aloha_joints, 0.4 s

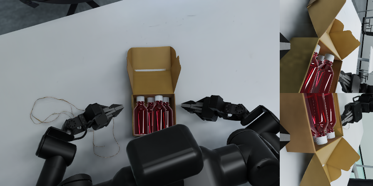R joints 49 -36 -4 -122 -11 -1 42, 209 -172 66, 40 78 -47, 87 -49 -6, 0. L joints 16 43 -20 -117 11 11 -47, 272 76 65, 15 -87 -47, -98 -20 6, 0. Camera 101 43 1382, 16 -4 -99, -28 -96 0
[0.288, 0.757, -0.355, -2.036, 0.191, 0.201, -0.813, 0.00, 0.848, -0.629, -0.070, -2.121, -0.183, -0.012, 0.725, 0.00]

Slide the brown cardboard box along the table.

[0.242, 0.689, -0.433, -2.011, 0.131, 0.227, -0.786, 0.00, 0.760, -0.610, 0.008, -2.097, -0.152, 0.031, 0.706, 0.00]
